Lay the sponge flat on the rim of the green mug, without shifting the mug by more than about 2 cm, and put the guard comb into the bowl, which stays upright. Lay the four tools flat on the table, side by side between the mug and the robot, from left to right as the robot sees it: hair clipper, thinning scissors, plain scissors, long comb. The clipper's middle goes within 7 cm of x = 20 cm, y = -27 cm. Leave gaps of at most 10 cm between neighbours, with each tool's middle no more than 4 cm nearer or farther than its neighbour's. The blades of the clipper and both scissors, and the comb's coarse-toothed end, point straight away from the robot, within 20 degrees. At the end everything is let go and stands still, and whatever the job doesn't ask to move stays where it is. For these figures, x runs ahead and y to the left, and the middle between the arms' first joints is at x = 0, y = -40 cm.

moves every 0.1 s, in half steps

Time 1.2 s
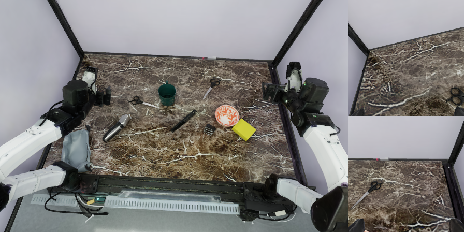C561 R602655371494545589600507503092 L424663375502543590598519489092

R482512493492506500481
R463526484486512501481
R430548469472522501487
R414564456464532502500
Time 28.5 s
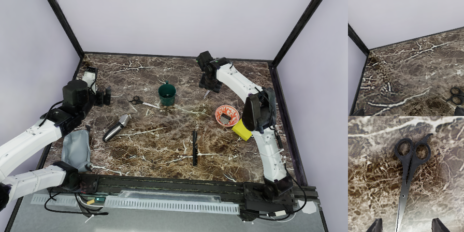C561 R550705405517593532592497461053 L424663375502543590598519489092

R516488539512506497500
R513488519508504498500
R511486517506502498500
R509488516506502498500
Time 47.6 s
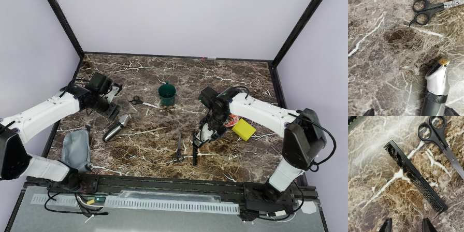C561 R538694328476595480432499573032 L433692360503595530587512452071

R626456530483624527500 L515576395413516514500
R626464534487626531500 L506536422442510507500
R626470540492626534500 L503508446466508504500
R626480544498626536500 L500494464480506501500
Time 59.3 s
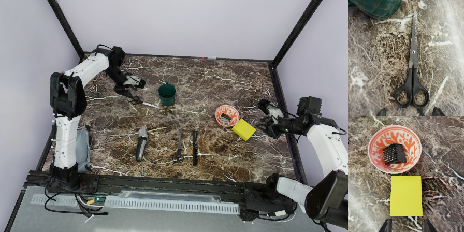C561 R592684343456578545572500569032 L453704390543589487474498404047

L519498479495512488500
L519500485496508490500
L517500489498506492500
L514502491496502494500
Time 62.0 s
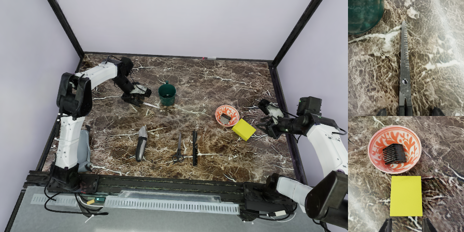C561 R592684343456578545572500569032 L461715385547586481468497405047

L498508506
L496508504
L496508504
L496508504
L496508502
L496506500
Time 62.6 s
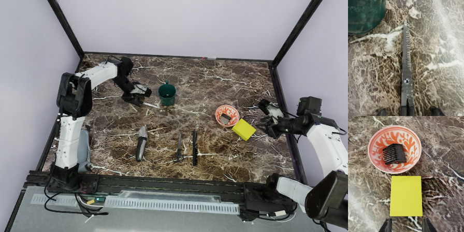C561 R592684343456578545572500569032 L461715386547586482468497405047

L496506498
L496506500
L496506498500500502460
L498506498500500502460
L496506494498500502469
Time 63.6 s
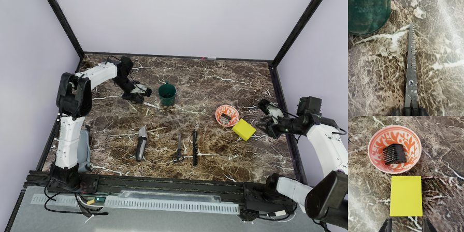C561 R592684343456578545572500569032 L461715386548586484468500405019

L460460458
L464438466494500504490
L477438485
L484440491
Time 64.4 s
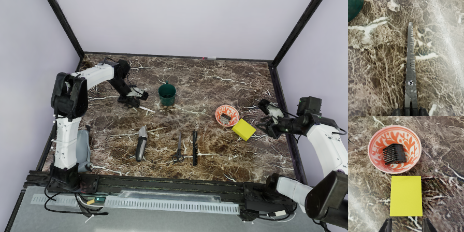C561 R592684343456578545572500569032 L456715380544587479468493406019

L496442504508500496490
L502450510510500494490
L505466512508500494490
L506490508
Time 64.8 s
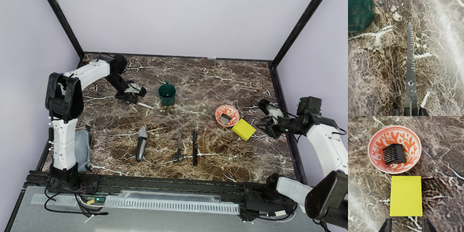C561 R592684343456578545572500569032 L456707381545588483468499405019

L506508502
L504514496
L504514496
L504514496
L504512496
L504514496
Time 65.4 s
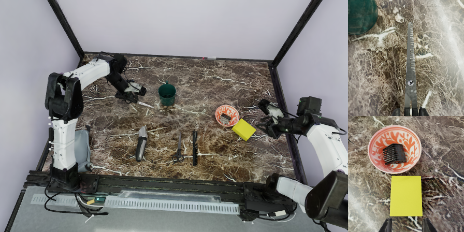C561 R592684343456578545572500569032 L456706382546587484468499405019

L504514496
L502514498
L500512498
L500508498
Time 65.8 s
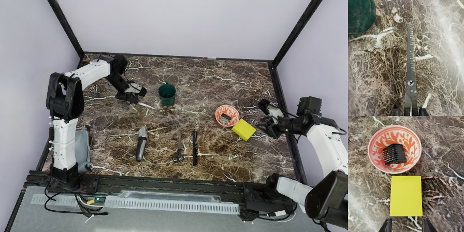C561 R592684343456578545572500569032 L456707381546587482468498405019

hold
hold
hold
hold
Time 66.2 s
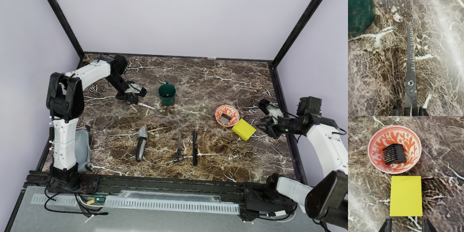C561 R592684343456578545572500569032 L456708381546587482468498405019

hold
L500474500
L500448500
L500402500
L502358500
L502346466502478500490
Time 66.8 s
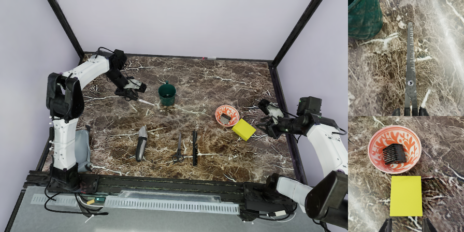C561 R592684343456578545572500569032 L457699383547587483468499405019

L500354422500458500490
L498394368496430502490
L507422361502412500490
L518456369508398502490
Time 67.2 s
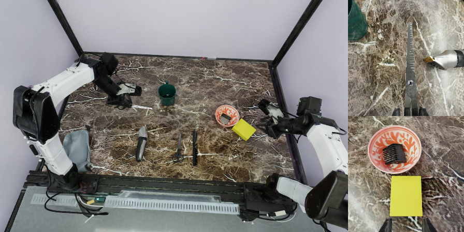C561 R592684343456578545572500569032 L455685360548587491495492400019

L519476389512390501490
L528486411514376501490
L536488420514366501490
L567490445516354499490
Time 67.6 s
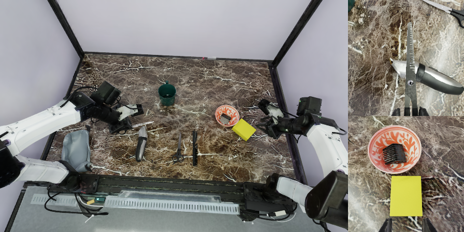C561 R592684343456578545572500569032 L459686336543590511537494407019

L588498460514342499490
L611508469516330499490
L627512468518320497490
L633528474524322495490
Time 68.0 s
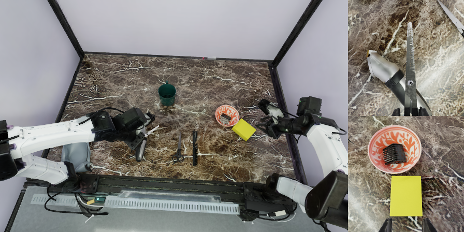C561 R592684343456578545572500569032 L471691327525593526576497435019

L635540473530326493490
L601576483532356492490
L564612493532386492490
L528614507532418492490
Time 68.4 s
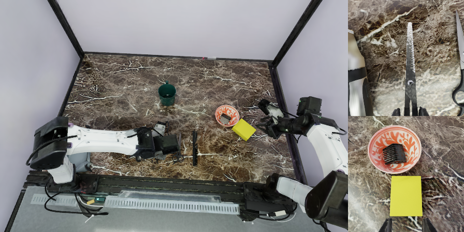C561 R592684343456578545572500569032 L485706320503593537598504481019

L505586524530446491490
L508534538529468485490
L516512535525482485490
L509506530522488491490
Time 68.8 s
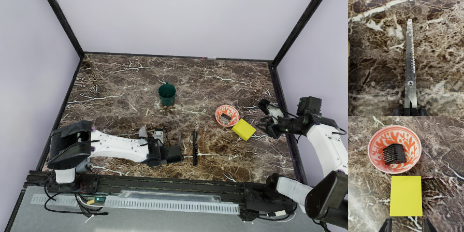C561 R592684343456578545572500569032 L485715321500591541600501496019

L503502526520492495490
L501498524518494497490
L499496522516496499490
L499496522516496501490
L499496522516496501490
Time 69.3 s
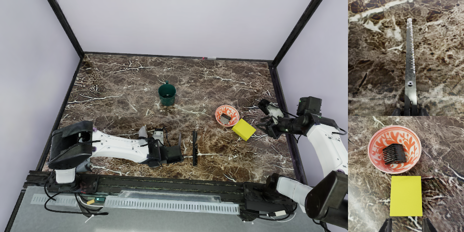C561 R592684343456578545572500569032 L486716321501591542600500498018

L499496522516496501490
L499496520514496501490
L497496516512496501490
L496496510508498502490
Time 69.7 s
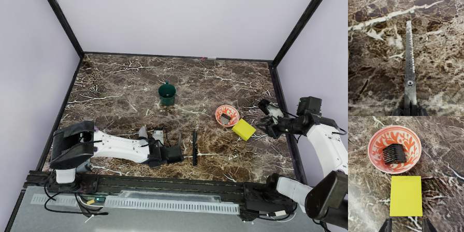C561 R592684343456578545572500569032 L486715324501588547600500499018

L498498506
hold
hold
hold
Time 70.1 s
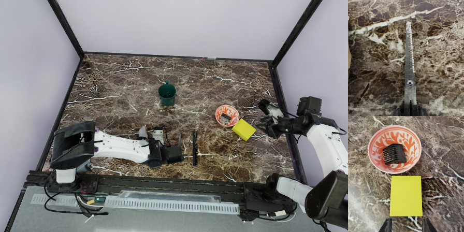C561 R592684343456578545572500569032 L486715324500587549600500500018

hold
L498498498498502500515
L498498498498502500515
L498500498498502500514
hold
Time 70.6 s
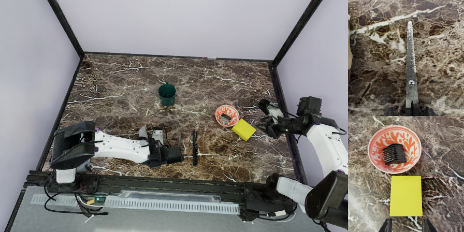C561 R592684343456578545572500569032 L485716324500587549600500500032

L502496498
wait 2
R498522500500500500540 L502474498
R498542500500500500540 L502450498
R498574498500500500540 L488410507500496500500
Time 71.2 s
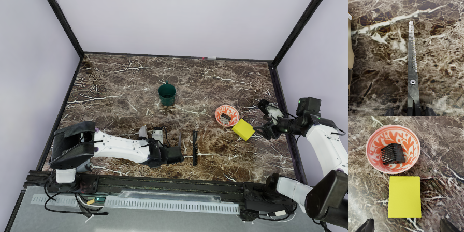C561 R592687343456577546572499569073 L485715324499587549600502500032

R496600496498500500522 L481370515500492496500
R498592500500500500515 L458352534500482494500
R500572506504500498505 L426358550500474496500
R503538512508500498500 L393386561498466500500
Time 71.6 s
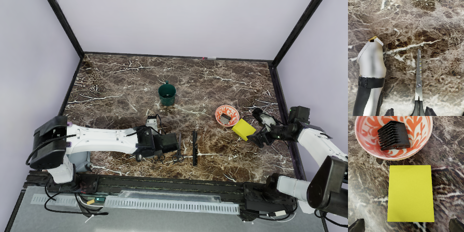C561 R591700342456578543572502569091 L479696330498587549600498507032

R501518512508500498500 L377410564498464504500
R498508506 L373430564498462504500
R498508500 L369444564498460504500
R496510494 L367464562496462504500
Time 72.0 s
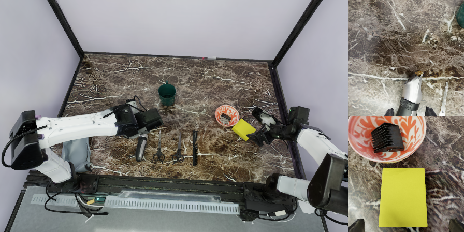C561 R592700344457577547572499569091 L461685342489587548596497527032

R496512492 L369478560496464504500
R494510490 L394488545496472504500
R498508494 L421490532496480502500
R500504496 L459492512496492500500
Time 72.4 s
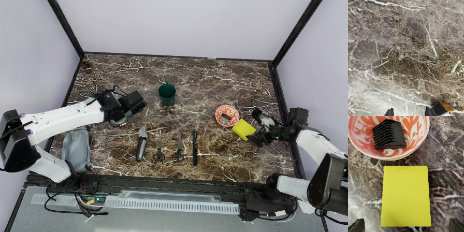C561 R592702343456578546572500569091 L445684351479587545590499543032

L480494501
L492494494
L498494494
L498494494
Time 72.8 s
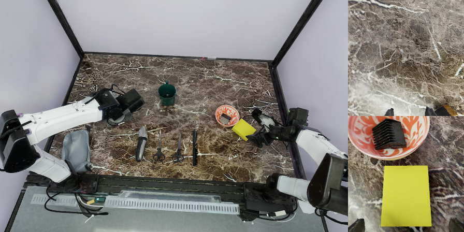C561 R592702343456578546572500569091 L444684351479587545590500543032

L498494494
L498496494
L498498496
hold
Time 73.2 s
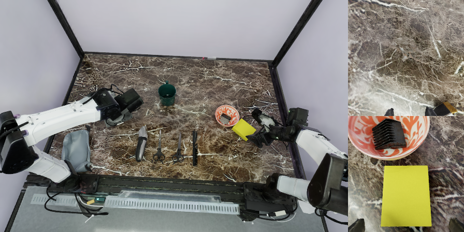C561 R592702343456578546572500569091 L443683351480587544590499543032

hold
hold
hold
R487506513
R471512527
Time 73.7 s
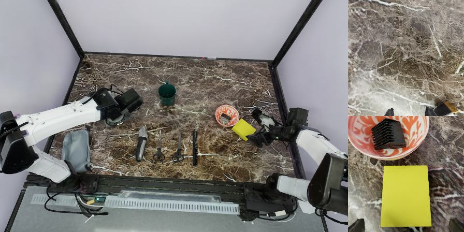C561 R591702343457578546572500569091 L443683350480588544590499543032

R464534536
R464552540
R483552531504504498500
R495542528508504498500
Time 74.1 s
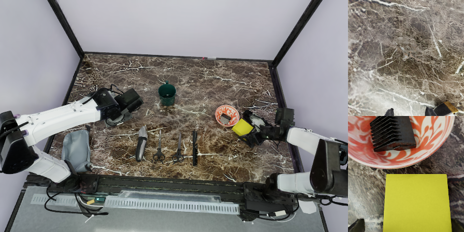C561 R586711345456580541572504570091 L443683350480588544590499543032

R501516528512504497500
R501500526512502497500
R499494520510500498500
R499492514508498500500
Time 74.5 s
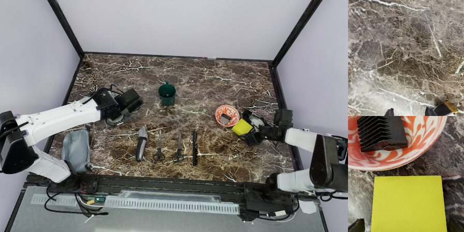C561 R587713347457578545573501568091 L443683350480588544590499543032

R496494508504498500460
R496496506504498500460
R496496504502498500460
R496496504502498500460
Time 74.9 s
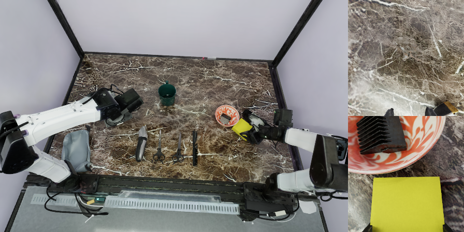C561 R586712348457578546573500569059 L443683350480588544590499543032

R498498502502500500460
R500498502502500500460
hold
hold
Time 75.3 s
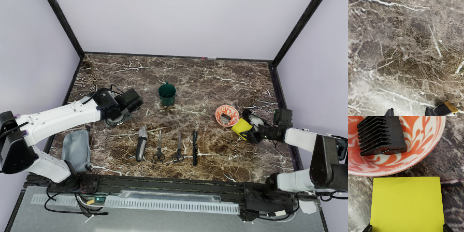C561 R586712348457578546573499569059 L443683350480588544590499543032

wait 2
R504498494
R510496490
R515492483
R521488477
R521488475
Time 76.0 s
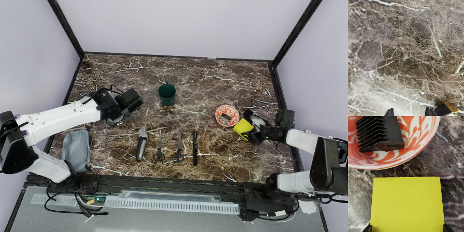C561 R588711347459578547574498568059 L443683350480588544590499543032

R515492473
R503470476496494504490
R497446480496494504490
R495398486498494504490
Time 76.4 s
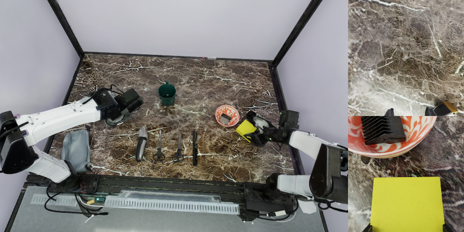C561 R590708345459579546574498568059 L443683351480588544590499543032

R498358496500496504490
R486340499498496504490
R472346491492496506490
R426400502484496509490
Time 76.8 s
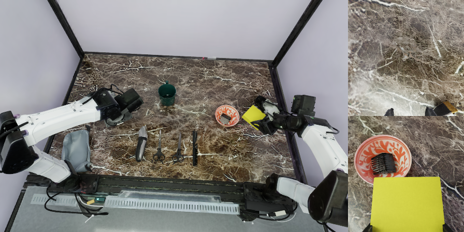C561 R589682349459575552572492568059 L443683351480588544590499543032

R387446515480498507490
R363488533482502505490
R368502552484510503490
R378498578494518500490
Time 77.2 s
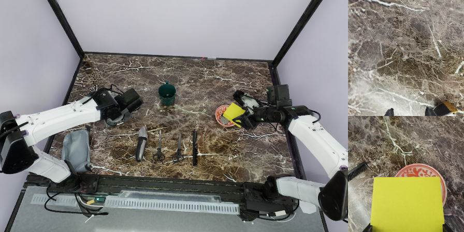C561 R566681351454579540566501575059 L443683351480588544590499543032

R378484596504520500490
R375478602510520502490
R371476602510518502490
R371478602510518502490
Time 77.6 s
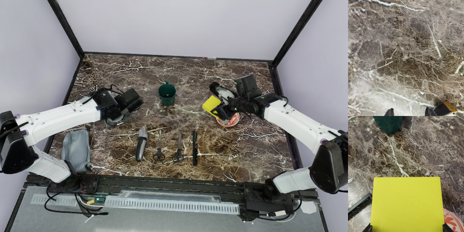C561 R544682362455580540568501574059 L443683351480588544590499543032

R367478601510516502490
R367480597510514502490
R366480593508514502490
R366482591508512502490
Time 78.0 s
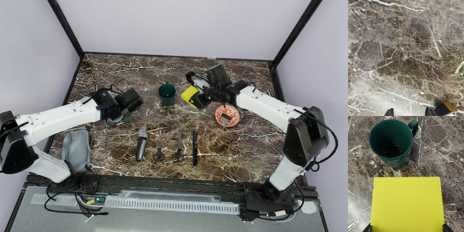C561 R521681375455579542569500572059 L443683351480588544590499543032

R368486584506512500490
R374498576502510498490
R377508572500510496490
R412530552498508496490
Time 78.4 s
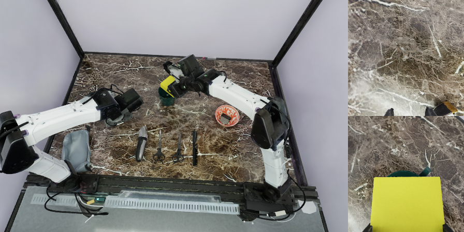C561 R498680388453576545570500572059 L443683351480588544590499543032

R446550537498508494490
R487556515496508492490
R501542514500508494490
R503514514504506498490
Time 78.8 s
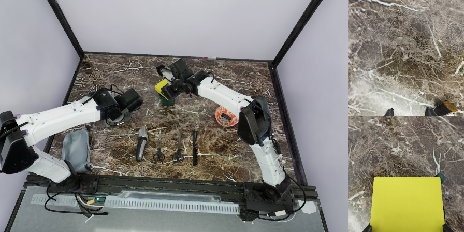C561 R493689389456579543571501571059 L443683351480588544590499543032

R501500512506504500490
R501500512506504500490
R502500510504504498490
R502498510504504498490
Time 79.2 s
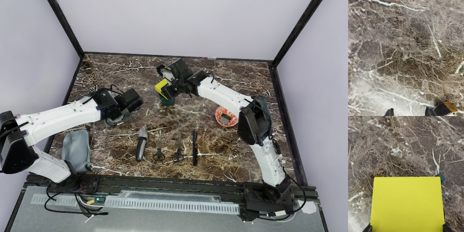C561 R493689389456579543571500571059 L443683351480588544590499543032

R502498510504504500490
R500498510
R500498508
R500500506
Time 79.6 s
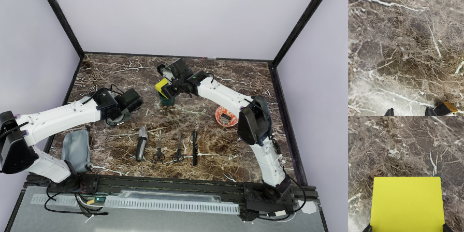C561 R494689390457578545572499570059 L443683351480588544590499543032

hold
hold
hold
hold
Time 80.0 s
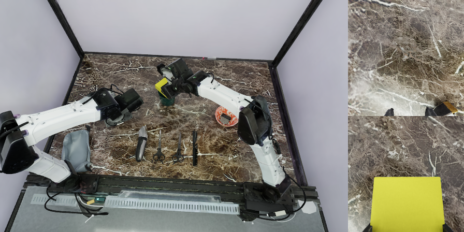C561 R494689391457578546572499569059 L443683351480588544590499543032

hold
R500502500500500498531
R500502500500500498531
R500500500500500500528
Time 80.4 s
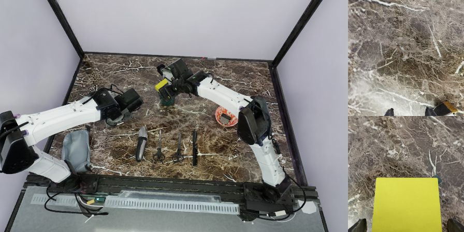C561 R494690391458578545572499569088 L443683351480588544590499543032

hold
R500494500
R500494500
R500494498
R500468498
R500442498
R527410487500502500500
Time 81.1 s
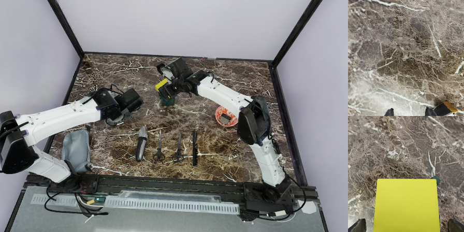C561 R493686391457578546572499569088 L443683351480588544590499543032

R555388475500506500500
R604420449498510496500
R639434435498514498500
R657452434502516500500
